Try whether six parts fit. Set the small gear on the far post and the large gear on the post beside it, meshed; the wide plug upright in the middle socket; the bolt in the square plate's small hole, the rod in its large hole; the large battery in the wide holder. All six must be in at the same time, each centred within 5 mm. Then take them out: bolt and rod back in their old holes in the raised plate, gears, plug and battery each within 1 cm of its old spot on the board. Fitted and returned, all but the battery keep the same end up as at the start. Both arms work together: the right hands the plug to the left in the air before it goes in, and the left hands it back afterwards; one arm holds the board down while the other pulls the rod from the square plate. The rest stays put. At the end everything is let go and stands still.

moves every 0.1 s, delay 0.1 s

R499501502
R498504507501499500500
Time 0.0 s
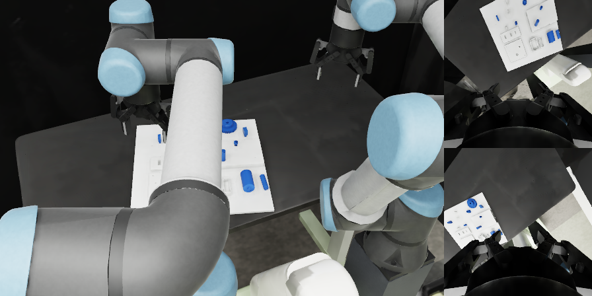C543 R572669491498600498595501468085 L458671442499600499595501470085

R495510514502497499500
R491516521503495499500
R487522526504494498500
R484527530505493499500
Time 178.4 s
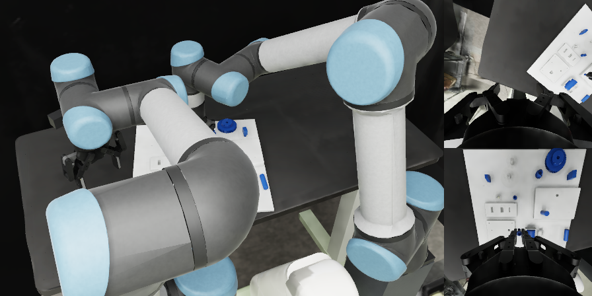C543 R480716481500600500600500508011 L429694434500600500572500569085

R556529559
R575537571
R577536563
R558526542
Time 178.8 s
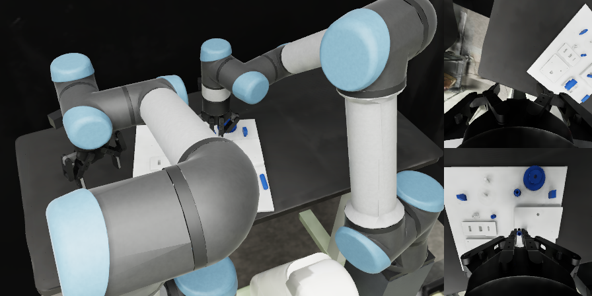C543 R499725501500600500600500508011 L429694434500600500572500569085

R529513519
R507504504
hold
hold
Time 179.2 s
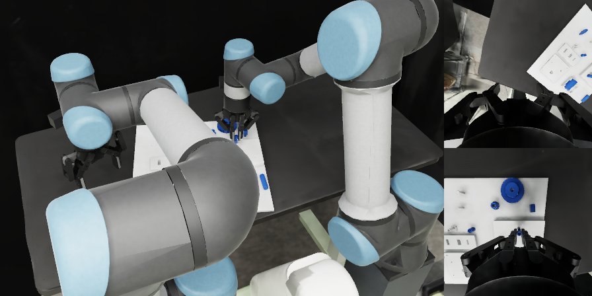C543 R510730508500600500600500507011 L429694434500600500572500569085

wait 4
R500502500
R500503500
R500504500
R500504500
R500503500
R500502500
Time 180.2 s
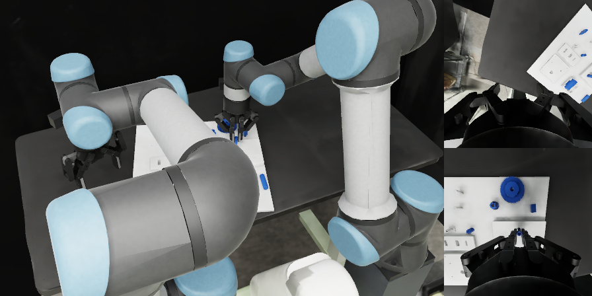C543 R510731508500600500600500508011 L429694434500600500572500569085

R500502500
R500502500
R500502499
R500501499
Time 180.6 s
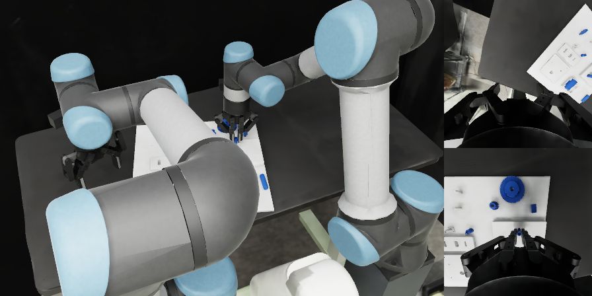C543 R510732508500600500600500508011 L429694434500600500572500569085

R500502499
hold
R500502500
R500502500
R500503500
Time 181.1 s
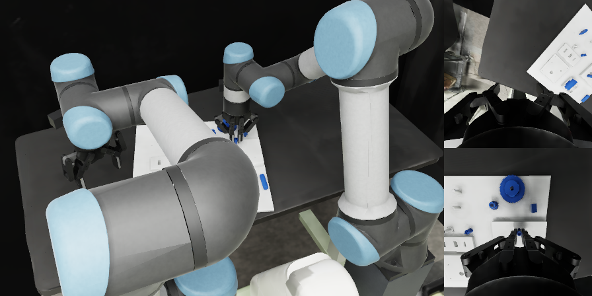C543 R510733508500600500600500508011 L429694434500600500572500569085

R500503500
R500503500
hold
hold
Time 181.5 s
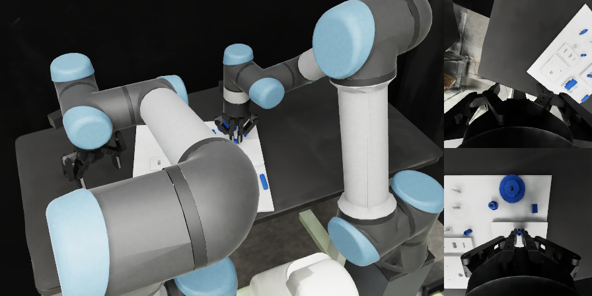C543 R510734508500600500600500508011 L429694434500600500572500569085

R500502500
R500503500
R500502500
R500502500
R500502500
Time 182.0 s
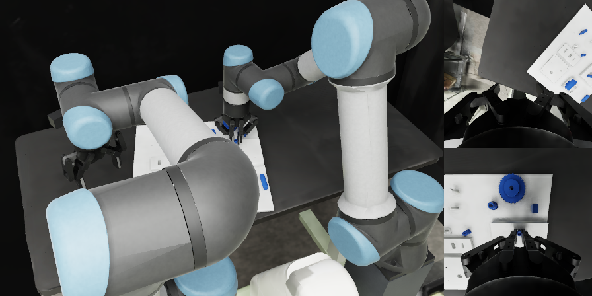C543 R510735508500600500600500508011 L429694434500600500572500569085

R500502500
hold
hold
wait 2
R500500500499500500516
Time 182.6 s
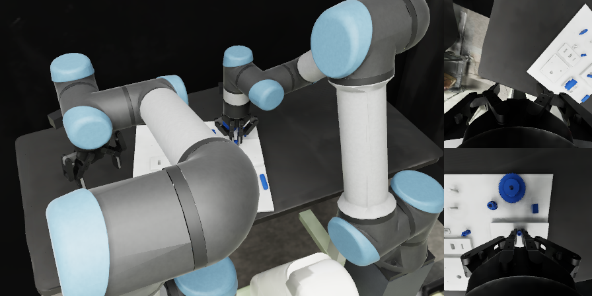C543 R510735508500600500600500508011 L429694434500600500572500569085

R500500500499500500516
R500499500499500500516
R500497501500500500509
R500495501
